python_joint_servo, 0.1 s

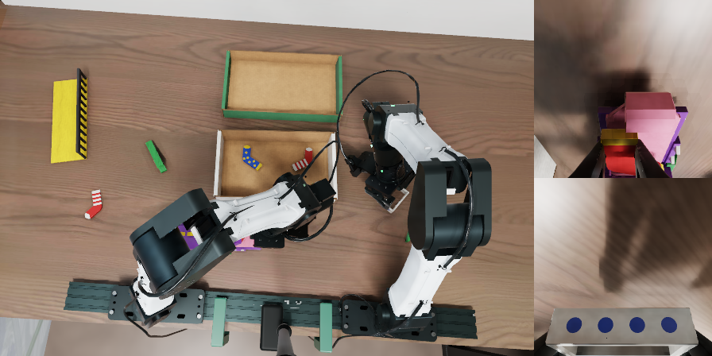R joints 8 116 75 -72 17 -41, 275 -265 42, -33 -34 -88, 77 -63 -4, 63. L joints -56 111 67 -63 -10 30, 175 48 38, -2 33 -94, -100 -6 0, 18. Camera 10 23 925, 31 1 -95, 6 -100 1
right.servo_j([0.143, 2.032, 1.316, -1.250, 0.301, -0.708])
right.gripper.move(0.063)
left.servo_j([-0.983, 1.944, 1.175, -1.098, -0.172, 0.529])
left.gripper.move(0.018)

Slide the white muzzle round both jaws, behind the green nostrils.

right.servo_j([0.147, 2.014, 1.324, -1.251, 0.313, -0.706])
right.gripper.move(0.022)
left.servo_j([-0.986, 1.975, 1.183, -1.105, -0.172, 0.527])
left.gripper.move(0.000)
